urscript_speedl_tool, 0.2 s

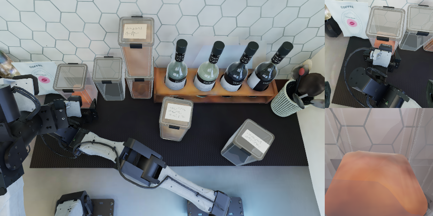R -288 819 390, 3 25 97, 100 -3 -2, 92. L -281 526 227, -13 72 68, 98 0 19, 98. Camera 881, 4 91 41, 100 -4 0

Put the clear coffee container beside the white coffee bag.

speedl(in_tool([0.018, 0.005, 0.083, 0.00, 0.00, 0.00]), a=5) # right
rq_move(77) # right
speedl(in_tool([0.000, 0.000, 0.000, 0.00, 0.00, 0.00]), a=5) # left
rq_move(0) # left
